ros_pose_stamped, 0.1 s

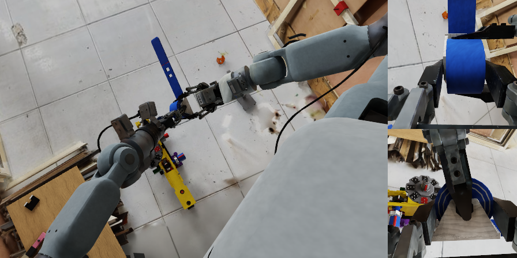R 381 -223 276, 56 62 -55, 83 -42 38, 56. L 381 -223 277, 5 -83 -56, -56 -49 67, 42. Camera 124 44 1181, 19 -26 -95, -80 -60 0
right_pose: {position: {x: 0.3809, y: -0.2233, z: 0.2755}, orientation: {x: -0.701, y: -0.532, z: -0.468, w: 0.087}}
right_gripper: {position: 0.0559}
left_pose: {position: {x: 0.3809, y: -0.2234, z: 0.2766}, orientation: {x: 0.848, y: -0.248, z: 0.158, w: 0.442}}
left_gripper: {position: 0.0416}

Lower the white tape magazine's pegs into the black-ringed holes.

right_pose: {position: {x: 0.3809, y: -0.2233, z: 0.2755}, orientation: {x: -0.701, y: -0.531, z: -0.468, w: 0.087}}
right_gripper: {position: 0.0706}
left_pose: {position: {x: 0.3810, y: -0.2235, z: 0.2765}, orientation: {x: 0.848, y: -0.247, z: 0.158, w: 0.442}}
left_gripper: {position: 0.0000}
